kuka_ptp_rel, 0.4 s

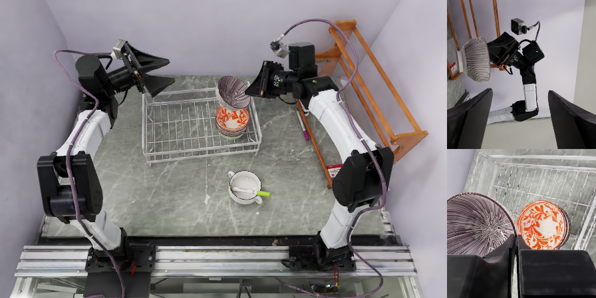R joints 16 104 99 -29 -30 22, 445 -76 283, 55 68 -49, 39 -73 -56, 4. L joints 4 95 73 31 63 -96, 418 163 382, 50 -86 9, -6 6 100, 70. Camera -181 36 967, 52 -4 -85, -1 -100 4

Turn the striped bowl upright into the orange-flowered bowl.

R: PTP_REL {A1 3.71, A2 4.43, A3 11.35, A4 -16.17, A5 11.25, A6 -8.12}
R: GRIP(0.0)
L: PTP_REL {A1 0.04, A2 -0.08, A3 0.12, A4 -0.53, A5 0.17, A6 0.30}
L: GRIP(69.4)
